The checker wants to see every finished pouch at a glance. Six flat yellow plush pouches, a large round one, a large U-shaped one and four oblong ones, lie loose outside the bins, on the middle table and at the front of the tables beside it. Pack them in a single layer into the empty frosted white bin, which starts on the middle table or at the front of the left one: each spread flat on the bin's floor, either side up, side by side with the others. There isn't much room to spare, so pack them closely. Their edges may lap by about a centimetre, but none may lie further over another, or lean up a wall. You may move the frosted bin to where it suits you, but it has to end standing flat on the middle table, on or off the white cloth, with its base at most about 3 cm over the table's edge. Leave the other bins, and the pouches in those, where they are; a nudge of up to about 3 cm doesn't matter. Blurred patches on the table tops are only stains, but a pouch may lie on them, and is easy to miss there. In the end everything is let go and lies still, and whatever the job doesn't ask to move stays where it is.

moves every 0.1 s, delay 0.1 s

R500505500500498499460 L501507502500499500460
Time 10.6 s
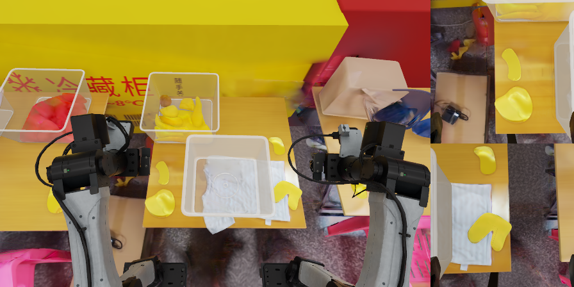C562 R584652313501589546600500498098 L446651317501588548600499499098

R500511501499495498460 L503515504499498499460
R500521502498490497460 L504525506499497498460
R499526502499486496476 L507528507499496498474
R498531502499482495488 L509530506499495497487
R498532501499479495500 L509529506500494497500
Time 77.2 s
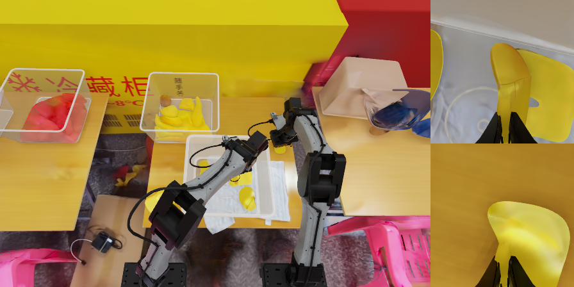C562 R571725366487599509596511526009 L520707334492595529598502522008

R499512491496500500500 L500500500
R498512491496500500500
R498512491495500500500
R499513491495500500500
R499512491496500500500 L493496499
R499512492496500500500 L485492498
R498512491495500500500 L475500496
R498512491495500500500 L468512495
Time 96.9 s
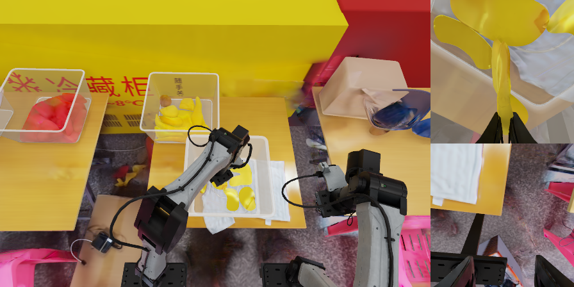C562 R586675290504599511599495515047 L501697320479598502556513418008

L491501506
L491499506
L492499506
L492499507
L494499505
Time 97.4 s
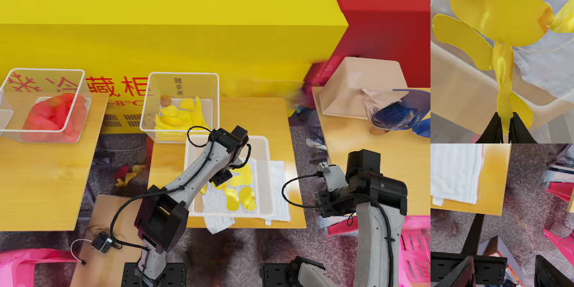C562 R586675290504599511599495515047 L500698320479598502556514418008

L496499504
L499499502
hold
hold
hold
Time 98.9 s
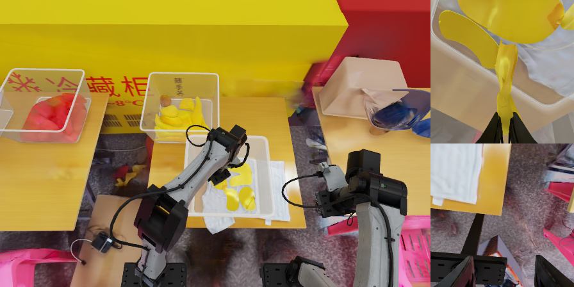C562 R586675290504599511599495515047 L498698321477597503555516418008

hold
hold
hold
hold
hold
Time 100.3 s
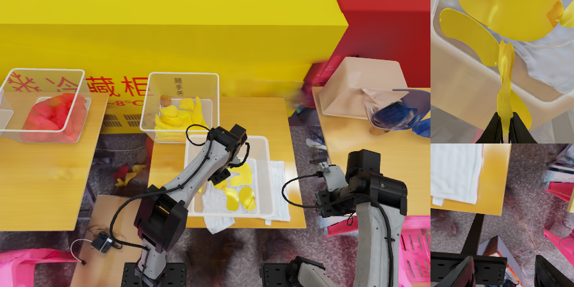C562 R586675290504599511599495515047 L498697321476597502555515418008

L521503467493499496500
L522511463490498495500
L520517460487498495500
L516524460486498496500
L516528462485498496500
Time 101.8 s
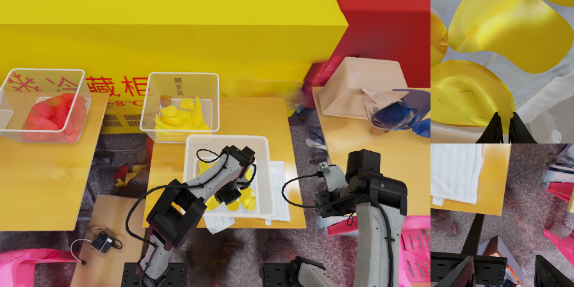C562 R586675290504599511599495515047 L510715304486596477557489419008

L495513494495500500500
L495513495495500499500
L495510494496500500500
L496508492496500500500
L497507492496500500500
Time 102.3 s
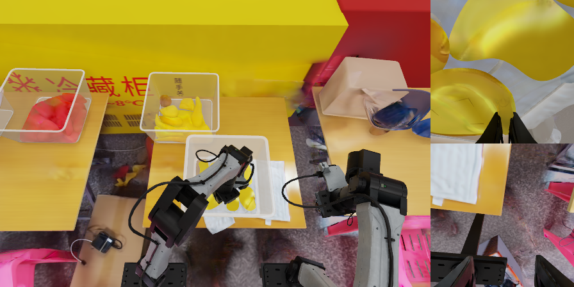C562 R586675290504599511599495515047 L509718304486596475557487419008

L497506492496500500500
L497506492496500500500
L497506492496500500500
L497505493
L498503496
L500501498
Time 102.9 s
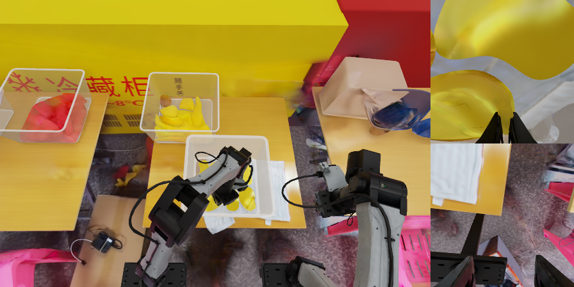C562 R586675290504599511599495515047 L508719302486595472557485419008

hold
hold
L500500500500500500510
L500500500500500500510
L500497501500500500507
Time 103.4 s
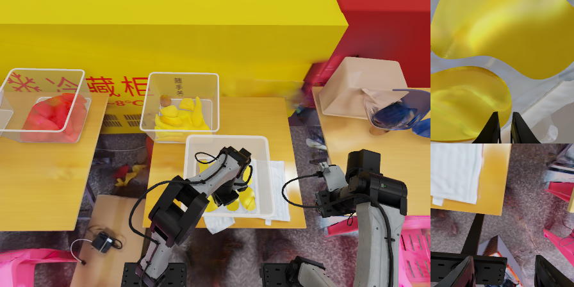C562 R586675290504599511599495515047 L508719302486595472557484419014

L500495502
L502489504
L503484506
L506477509
L507474512503500498500
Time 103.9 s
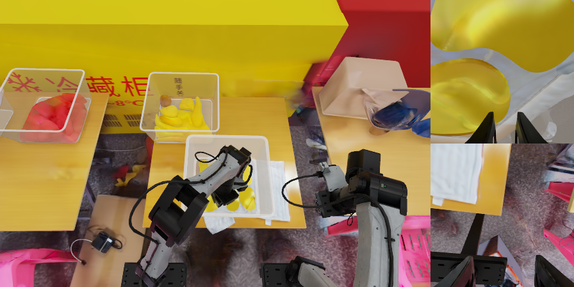C562 R586675290504599511599495515047 L508717302485594470557484420018

L505468511506500496500
L502463509509500494500
L498449507513500491530
L497433509518500488530
L494424510522500487514
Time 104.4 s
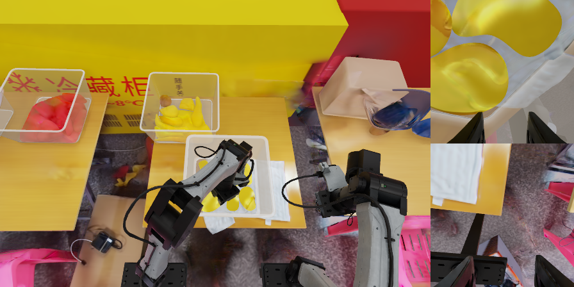C562 R586675290504599511599495515047 L508708304489596475557485419041

L492424513523500488500
L492426513523500489500
L492428513523500489500
L493435509521500491500
L494440507519500492500
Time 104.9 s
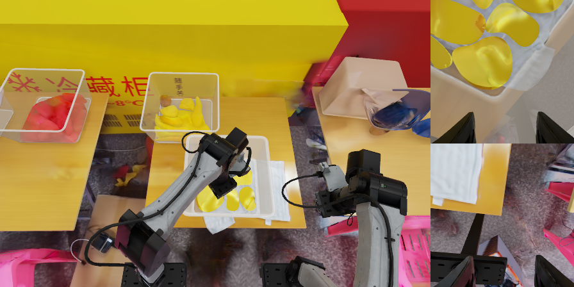C562 R586675290504599511599495515047 L507683307505600498556495417048

L494452505516500494500
L495460504514499495500
L495470502510499497500
L495476502508499498500
L495480501507499499500
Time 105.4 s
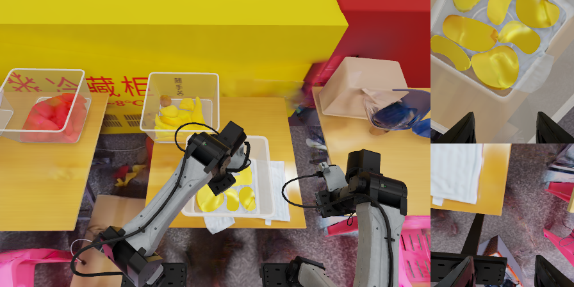C562 R586675290504599511599495515047 L507672308511599509556502417048

L495481501507499499500
L495481501507499499500
L496482501507500499500
L496484500506500498500
L498490499504500499500
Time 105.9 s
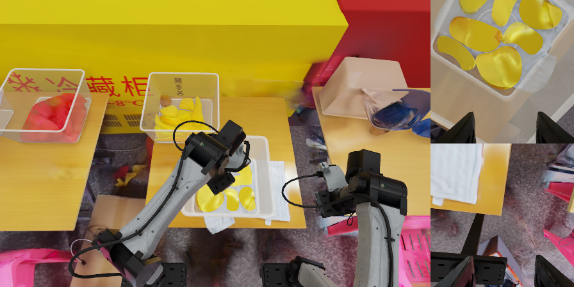C562 R586675290504599511599495515047 L506669308511599513556505417048

L499496499
hold
hold
hold
hold
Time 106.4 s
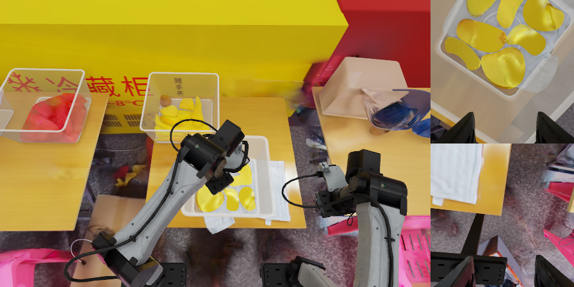C562 R586675290504599511599495515047 L505667309512598516556507418048

hold
hold
hold
hold
hold
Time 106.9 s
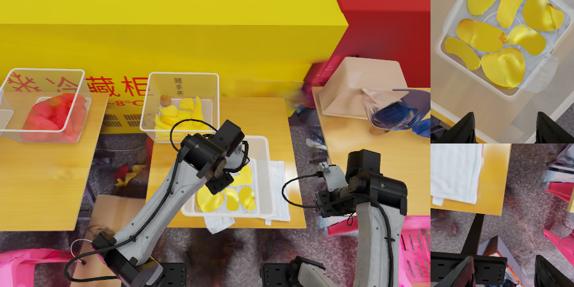C562 R586675290504599511599495515047 L505667309512598516556507418048

hold
hold
hold
hold
hold
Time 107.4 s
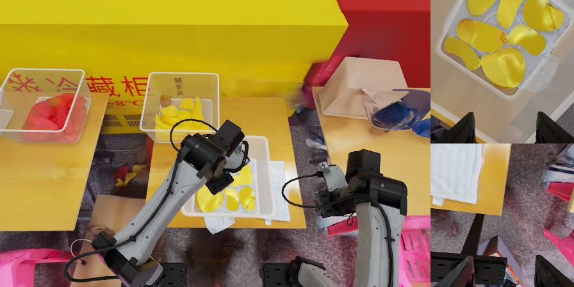C562 R586675290504599511599495515047 L505667309512598516556507418048

done
